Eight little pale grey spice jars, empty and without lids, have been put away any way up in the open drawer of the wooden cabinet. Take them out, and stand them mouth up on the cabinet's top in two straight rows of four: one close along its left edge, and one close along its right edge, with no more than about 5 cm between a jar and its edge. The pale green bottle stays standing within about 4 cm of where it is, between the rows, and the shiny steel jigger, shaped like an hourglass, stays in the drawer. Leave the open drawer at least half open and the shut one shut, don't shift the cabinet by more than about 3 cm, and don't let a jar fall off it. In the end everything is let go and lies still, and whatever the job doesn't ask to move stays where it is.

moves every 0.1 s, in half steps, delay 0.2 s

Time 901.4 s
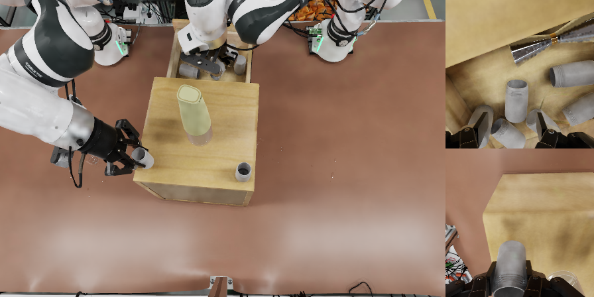C571 R444662301541591498509499600040e370607415 L491688395504597524410493543064e591602436

R490498494500502506490 L510500492486504494500
R490498494500502506490 L510498492486504494500
R490498494500500506490 L510498488486504496500
R490498494500500506490 L512498486488502496500
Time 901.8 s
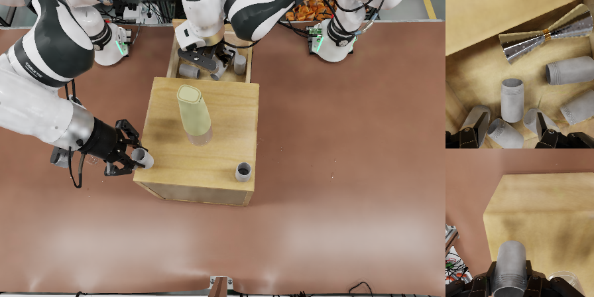C571 R444662301541591498509499600040e370607415 L490688397504598522411494545064e590602436

R490498494500500506490 L516498484488500494500
R490498496500500506490 L518498482488500494500
R490498496500500506490 L518498482490500494500
R492498498 L518498482490500494500
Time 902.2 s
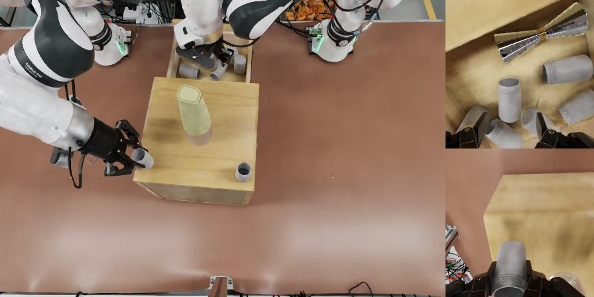C571 R444662300541591497509499600040e370608415 L489688398505598521412494547065e590602437

R492498498 L518498482490500494500
R492500498 L518498482490500494500
R492500498 L518498482490500494500
R492500500 L518498482490500494500
R492498500 L516496488492500496500
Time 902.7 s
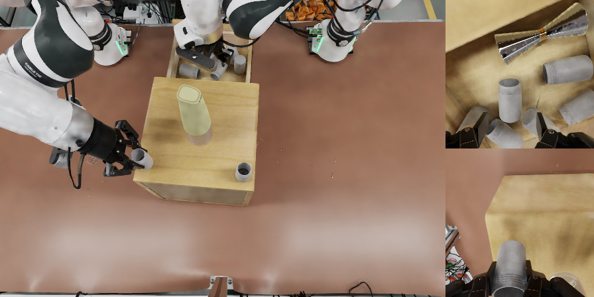C571 R444662300540592497509499600040e370608415 L489688397505598520412495547065e590602437

R492498500 L512496492494498496500
R492498500 L510496496
R492498500 L510496498
R492498500 L510496500
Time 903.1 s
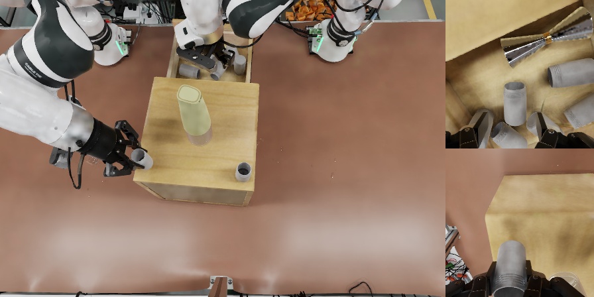C571 R444662300540592497509499600040e370608415 L490688396506598517412497548065e590602437

R494498498 L510496500
L510496500
L508496500
L508496498
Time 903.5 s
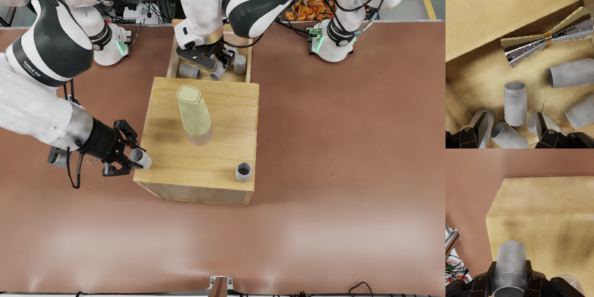C571 R443661300539592497509499600040e370608414 L490688396506598517412497548065e590602437

L508496500
L508496500
L506496500
L506498500
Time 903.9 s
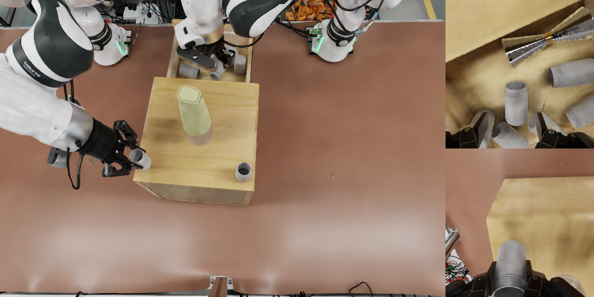C571 R443662300538592497509499600040e370608414 L491688395507598517412498548065e590601437

L506498500
L506498500
L506498500
L506498500
L504498500
L504498500
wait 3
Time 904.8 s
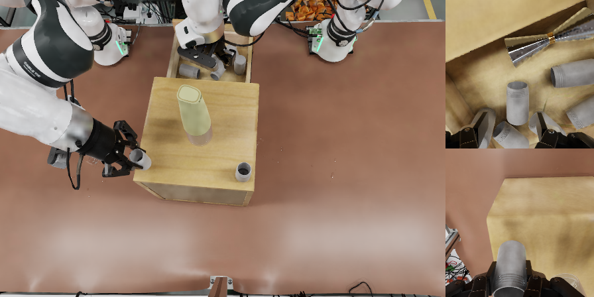C571 R443662300538592497509499600040e370608414 L491688395507598516412499547065e590601438

hold
R500506504 L502508502
R500512506 L504516504
R500520506 L506538510502500498500
R498526508502500502490 L506556512502502498500
R498530506 L498564512
R498532504 L492564510
R498530502 L488558506
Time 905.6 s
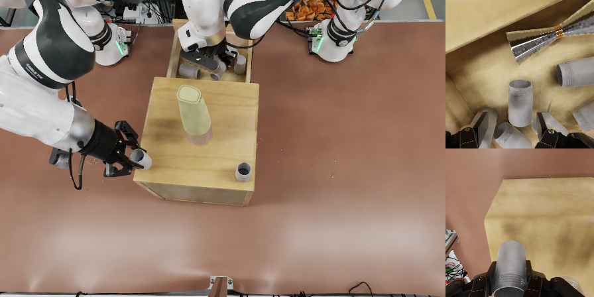C571 R443663300538593499509498600040e370608414 L493693397509598517412500547065e590601438

R498528500 L484554502498500504500
R498524498 L482548498
R500522498 L482544498
R500518498494500498490 L482538498
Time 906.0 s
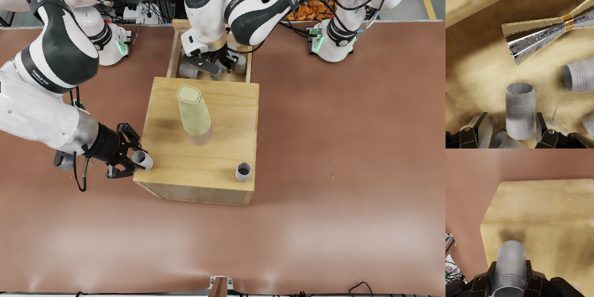C571 R442667301537593500509497600040e370609414 L494700399510598516412501548065e590601438

R500516498494500498490 L480532496500500506500
R498514498 L478526494
R498510500 L478522494
R498506502 L480518494
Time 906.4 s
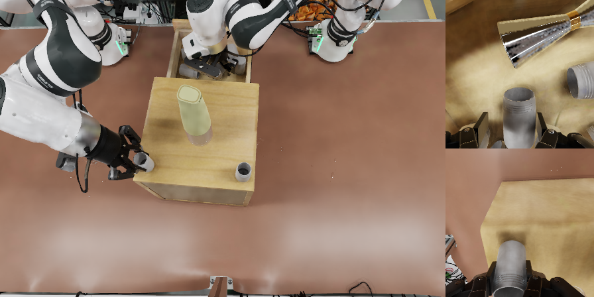C571 R443669300537593499510497599040e371609414 L494704399509598515412500548065e590601437

R498506500 L480514494
R498506500 L480514494
R498506502 L480512496
R498506502496498498536 L480512496500500504460
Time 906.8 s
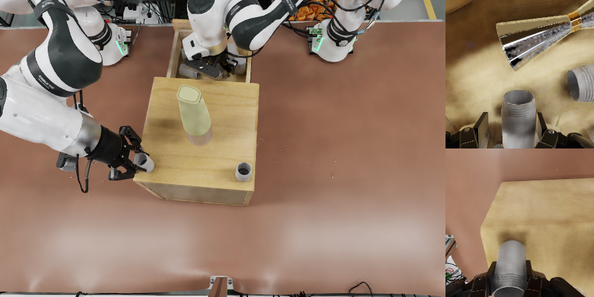C571 R443669300537593499510497599040e371609414 L494705399508599515412500548065e590601437

R498506502496498498536 L480512496500500504460
R498506502496498498536 L480514496500500504460
R498506502496498498530 L482514496502500504460
R498506502496498498518 L482512496502500504460
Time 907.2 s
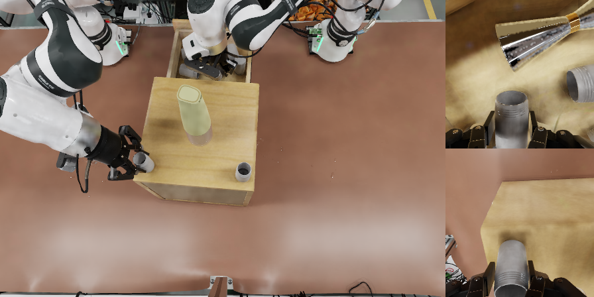C571 R443669300537593499510497599052e371609414 L494705399508599515412500548044e590601437

R498504504496498498506 L482512496502500504460
R498500506 L482512496502500504460
R498496508 L482512496
R498492510 L482512496
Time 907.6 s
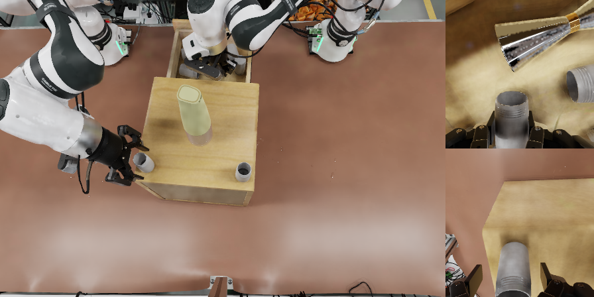C571 R443671299538593497510499600076e371609414 L494705399508599515412500548041e590601437

R498490510 L482512496
R498490510 L482512496
R498490510 L482512496
R498492510 L484512496
R498484508 L482504496
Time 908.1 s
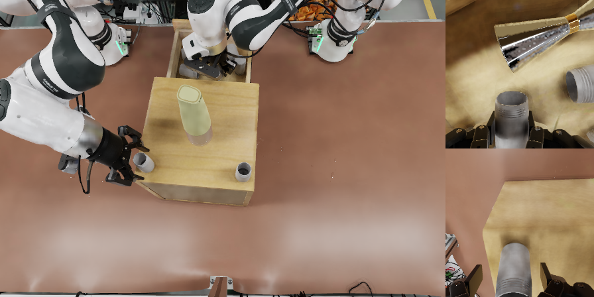C571 R443671299538593497509499600076e370608414 L493705398508599515412500548041e590601437

R498478506 L480496494502500504490
R496464504498500496500 L476480488500500506490
R494454502 L478462486
R490438500498500496500 L484448490504504504490
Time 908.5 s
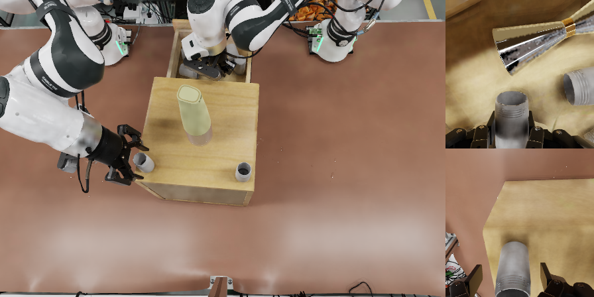C571 R443670299538593496509500600076e370608414 L492705398506599514412499547041e589602437

R488426500 L490436494508508504490
R484430510 L498426496514516508490
R480436518504500500500 L504418496520524512490
R486454536508500502500 L512410498522532516490
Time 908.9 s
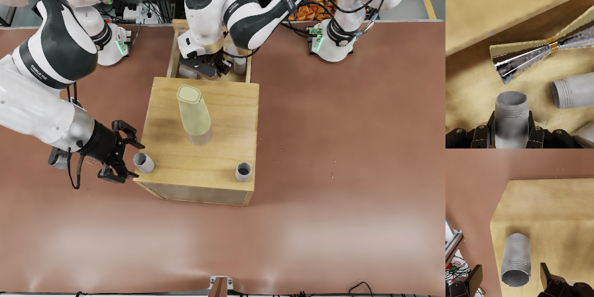C571 R441663299538592494509503600076e370607416 L488700395503599513413496548041e589602436

R490466552512498504500 L522404500520536518490
R500476568512500504500 L530402504516538522490
R508480580512500506500 L536400508510540526490
R515486594510500508500 L540406508504538530490
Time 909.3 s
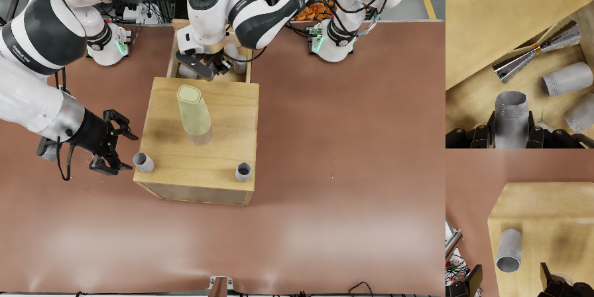C571 R439656303536593496508501600076e369605419 L488691391497598520421485560041e591601436

R521488608510500508500 L544414506500536532490
R514490586508502508500 L540440512500524524490
R511494588508502508500 L536454504496518526490
R509498592508502508500 L530460498494516530490
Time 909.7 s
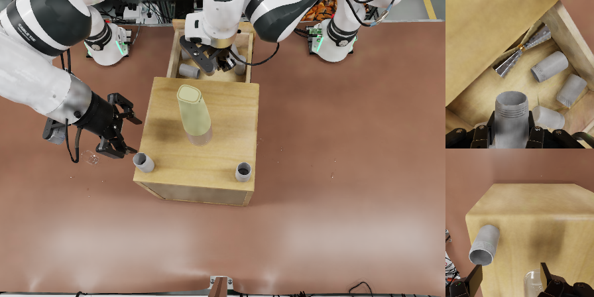C571 R442654314534594500506498600076e369601424 L490679388486596523436473572041e596598440

R510500582506502508500 L526466498494514528490
R513502590506502510495 L530466490492512530490
R513504596506502510495 L530464484490510532490
R511506590506502510495 L530466486490508530490
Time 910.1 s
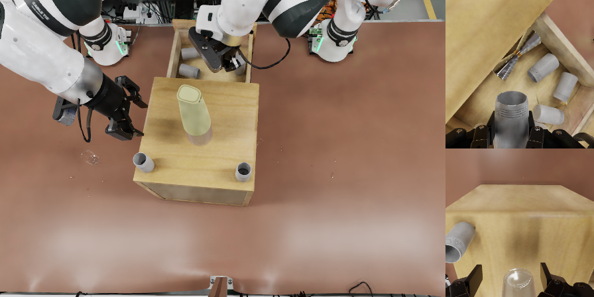C571 R445654325531595503505496600076e369598432 L492675385474594522445467577041e601595445

R511510594506502510500 L532468480488506532490
R511514596506502512500 L530468476488506534490
R511514594506500512500 L528470476488504534490
R511518596506500512495 L528472470488504534490
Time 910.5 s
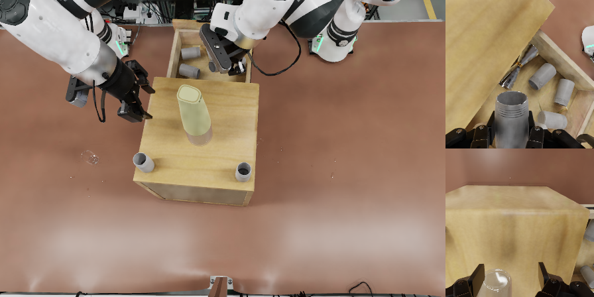C571 R448655337528596506504493600071e369595439 L493672380460590518454463581041e605593450

R509522596506500512495 L526472466486502534490
R507524592506500512495 L522470466488502534490
R507528594506500514500 L522470462486502536490
R507530594504500514500 L520470458486502536490
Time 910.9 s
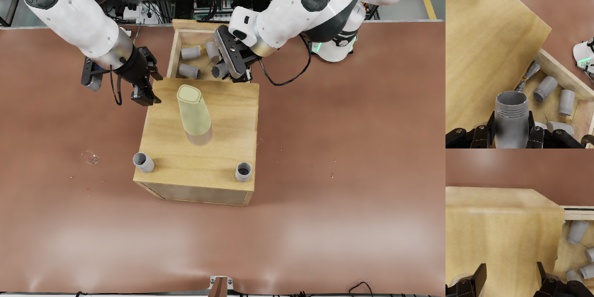C571 R452658350524597509502490599067e368593446 L495670372445583513461461583041e607592453

R505530590504500514500 L520472458486502536490
R505534590504498514494 L520472456484502536490
R503536588502498514494 L518470452484500536490
R504536582502498512494 L516472452484500534490
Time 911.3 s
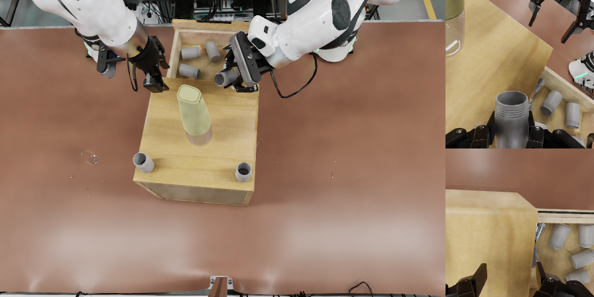C571 R454664363519597513500487599066e368592452 L497668363432573508468460586041e609592453

R504538582502498512500 L514474446482502534490
R506540580500498512500 L510476440482502536490
R508538576500500510500 L506480438482502536490
R508540578500500510494 L506484430480502536490
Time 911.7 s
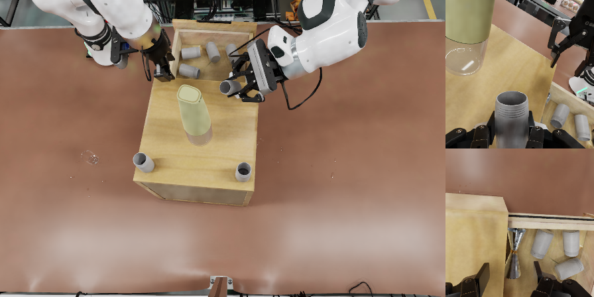C571 R456670376513598517498483599060e368592456 L499665354421561502473462589041e609592452

R508542580500498510494 L504484424478502536490
R508538576500498510494 L502480426478502534490
R512538576500498510500 L500476418474504534490
R514538578500498508500 L501470412472504534490
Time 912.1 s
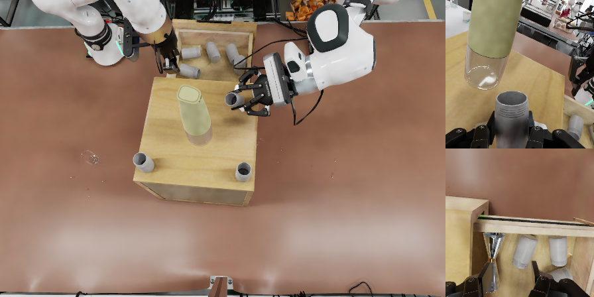C571 R457677386508598519496481598055e368592460 L502666345413549497478467592041e609593448

R514534568498498508500 L500468420474504532490
R516532570498498506500 L504466418472504532490
R516528568498498506500 L504462422470504530490
R514522556 L502460434472504528490
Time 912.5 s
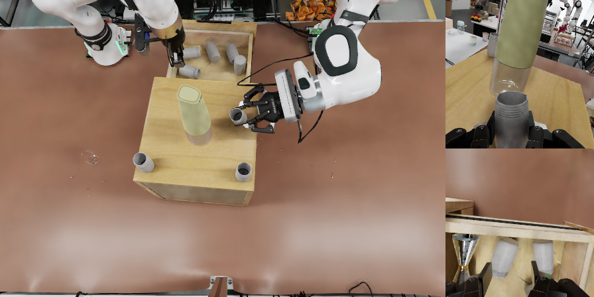C571 R459684398502598520493480598054e368592462 L504667332408538491480476595041e609595440

R514516550498500504500 L502460444474504524490
R514510544 L500458454476504520490
R514506540498500502500 L500458460478504518490
R512502532 L498458470482504516490
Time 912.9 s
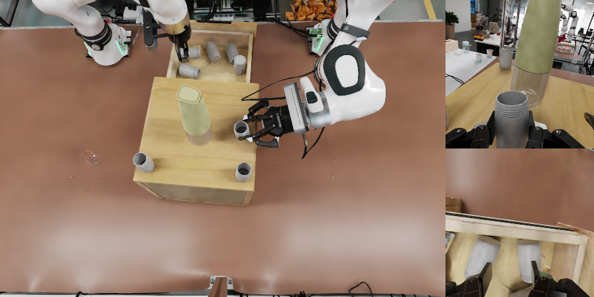C571 R462690407498598521491479597054e368592464 L506667321405528487483487598041e608598432

R512500528 L498458476484502516490
R512498524 L498460480486502516490
R512498522498502500500 L498460484488502514490
R512496524 L498462484488502514490
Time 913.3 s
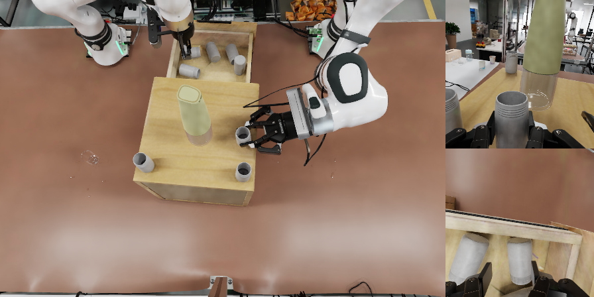C571 R463692412497598520489479597054e369592464 L507667317404525485483493598041e608600429

R512494520 L498460486490502514490
R512494518 L498460488490502514490
R514492518498502498500 L498460490490504514490
R512492514 L498460492490504512490
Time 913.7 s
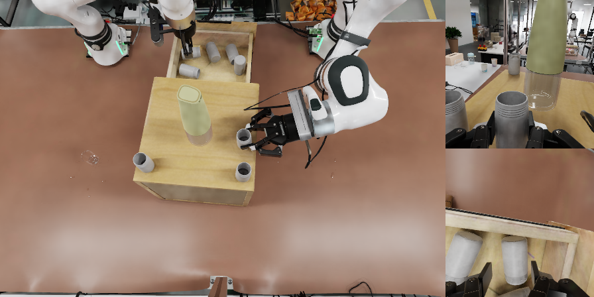C571 R464693414496598520489479597054e369592465 L507667315404523484483496598041e608600428

R510490512 L498460494492502512490
R508490510 L496460496492502512490
R506490508 L496462496494502512490
R506490508 L496462496494502512490
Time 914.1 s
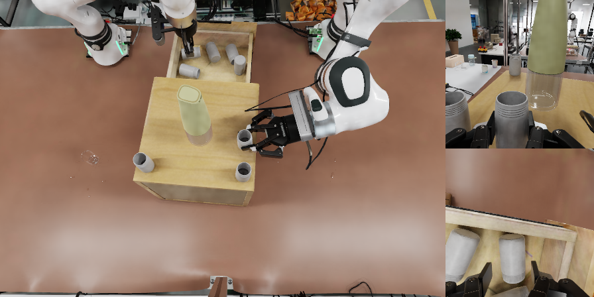C571 R464693415496598520488480597054e369592465 L508667315404523484483497599041e609600428

R506490508 L496462498494502512490
R508490508 L496462498494502512490
R508490508 L496462498494502512490
R506490508 L496462498494502512490
R506490508 L496462498494502512490
R504490506 L496468498494502510490
R504490506 L498478498496502506490
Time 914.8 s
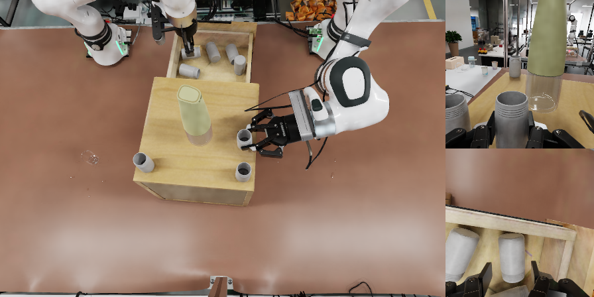C571 R465693415496598520488480597054e369592465 L508666315404522484483497599041e609600428

R504492506 L500488500
R504492506 L498492502
R504492506 L498494502
R504492506 L498496502
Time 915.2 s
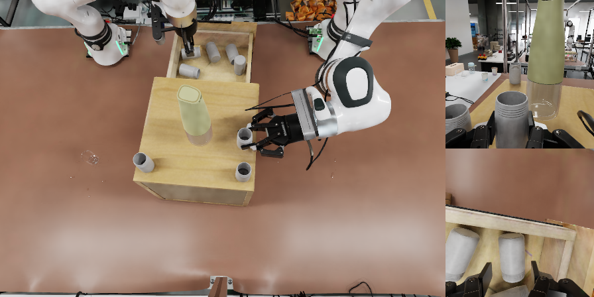C571 R465693415496598519488480597054e369592465 L507663314403518484484499599041e609600428

R504492506 L498496502
R504492506 L498496502
R504494506 L498496502
R504496506 L498496502
R502498504 L498496502
